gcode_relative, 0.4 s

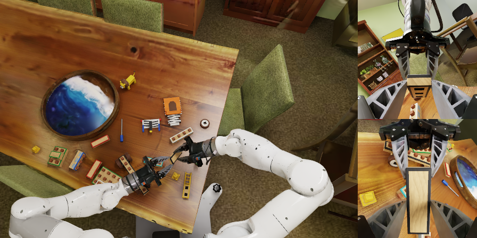R 372 -35 167, 3 80 -60, 73 40 56, 31. L 344 0 178, 47 -88 2, -72 -40 -57, 31. Camera 55 -39 1285, 41 -1 -91, -4 -100 -1

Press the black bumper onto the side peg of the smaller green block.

T1 G91 G1 X0.0 Y0.0 Z0.0 A0.1 B-0.1 C0.1 S18.3
T2 G91 G1 X-0.2 Y-0.8 Z0.6 A0.0 B0.0 C0.0 S44.1
